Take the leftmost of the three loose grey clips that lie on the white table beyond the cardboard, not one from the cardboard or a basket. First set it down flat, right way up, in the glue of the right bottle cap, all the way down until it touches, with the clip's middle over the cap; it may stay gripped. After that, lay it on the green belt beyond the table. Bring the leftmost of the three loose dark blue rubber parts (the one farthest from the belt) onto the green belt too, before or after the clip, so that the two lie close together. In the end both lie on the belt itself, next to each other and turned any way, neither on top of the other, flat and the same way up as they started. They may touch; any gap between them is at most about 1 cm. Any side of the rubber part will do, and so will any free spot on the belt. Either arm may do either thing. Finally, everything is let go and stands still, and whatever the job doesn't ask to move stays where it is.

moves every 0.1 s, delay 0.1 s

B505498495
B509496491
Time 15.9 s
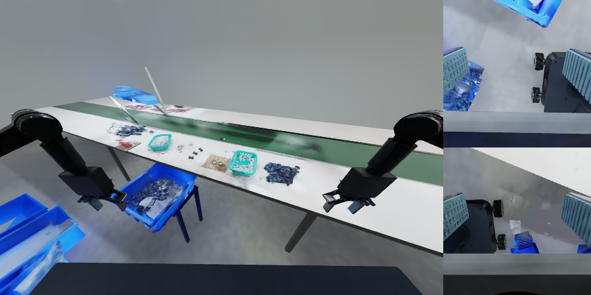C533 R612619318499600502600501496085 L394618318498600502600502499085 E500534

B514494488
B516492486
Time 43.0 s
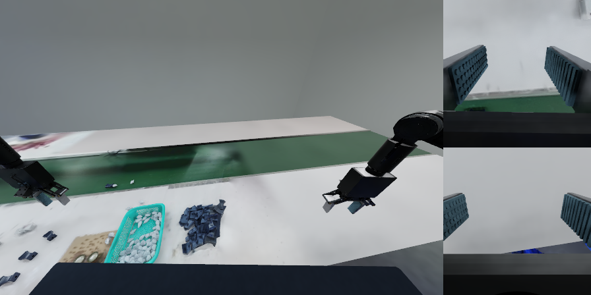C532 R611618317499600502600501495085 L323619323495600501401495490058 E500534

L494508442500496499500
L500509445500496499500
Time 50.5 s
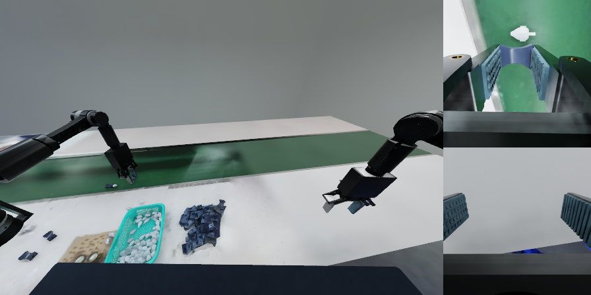C532 R611618317499600502600501495085 L374631374500600500502500600029 E500534

L500511503
L500513503
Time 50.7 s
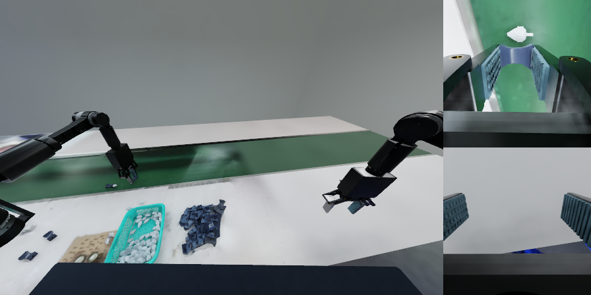C532 R611618317499600502600501495085 L374633375500600500502500600029 E500534

L500511501
L500509500
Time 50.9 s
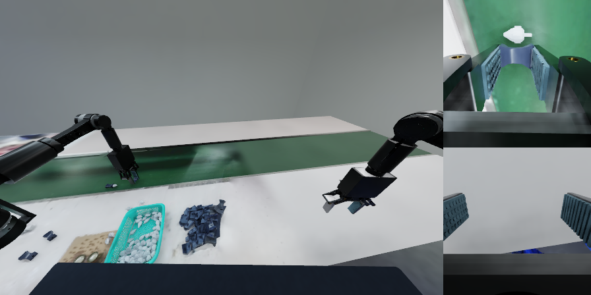C532 R611618317499600502600501495085 L374635375500600500502500600029 E500534

L500506500
L500504500
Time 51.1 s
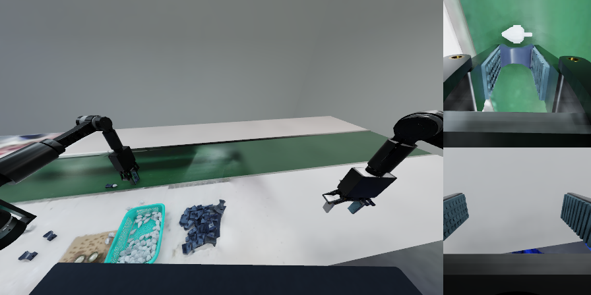C532 R611618317499600502600501495085 L374637375500600500503500600029 E500534

L500502500500500500518
L500501500500500500518
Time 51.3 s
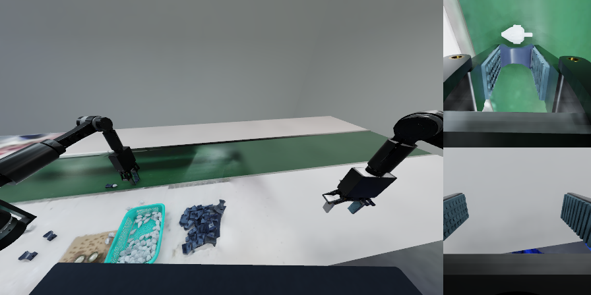C532 R611618317499600502600501495085 L374637375500600500503500600033 E500534

L500501500500500500514
hold
